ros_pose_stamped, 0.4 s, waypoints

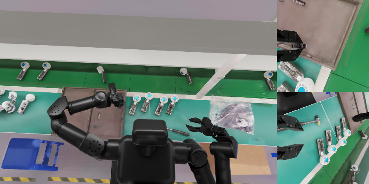R 211 -324 139, 36 52 -78, 82 -57 1, 43. L 356 195 63, 0 0 -100, 33 -94 0, 17. Camera -33 44 1276, 39 0 -92, 3 -100 1
right_pose: {position: {x: 0.2106, y: -0.3238, z: 0.1388}, orientation: {x: -0.834, y: -0.439, z: -0.298, w: 0.153}}
right_gripper: {position: 0.0429}
left_pose: {position: {x: 0.3563, y: 0.1948, z: 0.0634}, orientation: {x: 0.986, y: 0.168, z: -0.002, w: 0.002}}
left_gripper: {position: 0.0171}

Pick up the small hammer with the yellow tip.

right_pose: {position: {x: 0.2017, y: -0.3062, z: 0.1193}, orientation: {x: -0.822, y: -0.473, z: -0.273, w: 0.161}}
right_gripper: {position: 0.0419}
left_pose: {position: {x: 0.3558, y: 0.1814, z: 0.0651}, orientation: {x: 0.992, y: 0.125, z: 0.001, w: 0.000}}
left_gripper: {position: 0.0034}
